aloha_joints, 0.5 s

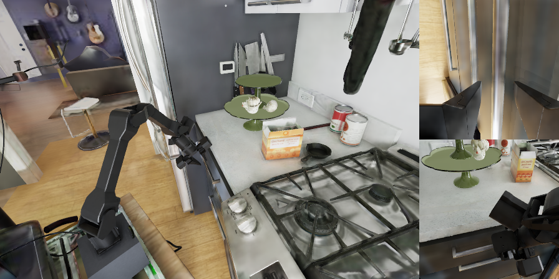R joints 25 134 84 -19 22 -44, 470 149 -68, 46 -20 -87, 79 -36 50, 32. Camera 46 -485 544, 51 67 -54, 76 -65 -9
[0.441, 2.343, 1.473, -0.335, 0.385, -0.777, 0.37]

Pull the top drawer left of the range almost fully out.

[0.433, 2.374, 1.486, -0.311, 0.383, -0.787, 0.37]
